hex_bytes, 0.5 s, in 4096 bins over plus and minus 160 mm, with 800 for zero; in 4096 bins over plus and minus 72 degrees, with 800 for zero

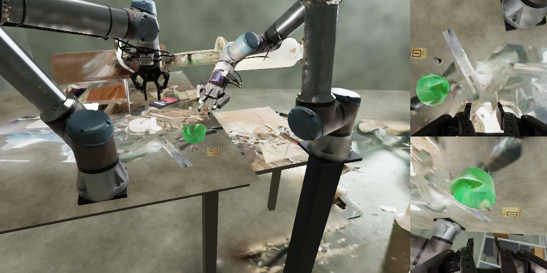R 0 438 957, -38 52 -77, 93 24 -29, 34. L -195 390 968, 0 100 -1, -100 0 -8, 42. Camera 876, 0 50 87, 100 0 0

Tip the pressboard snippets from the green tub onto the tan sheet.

done
